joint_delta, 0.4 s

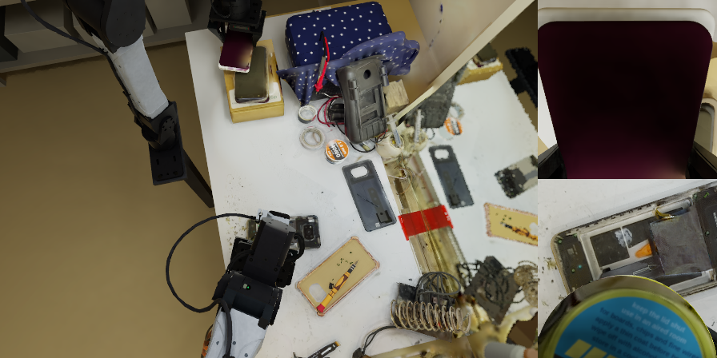R joints 57 96 58 -32 -4 -7, 186 -5 52, 13 31 -94, 90 -43 -2, 75. L joints 38 96 73 -69 0 -31, 228 488 104, -3 -2 -100, 94 -35 -2, 73. Camera 185 -47 743, 6 27 -96, 98 -21 0

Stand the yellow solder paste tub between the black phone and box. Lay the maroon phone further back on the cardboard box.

R525604646499514532485 L547532551492499777486
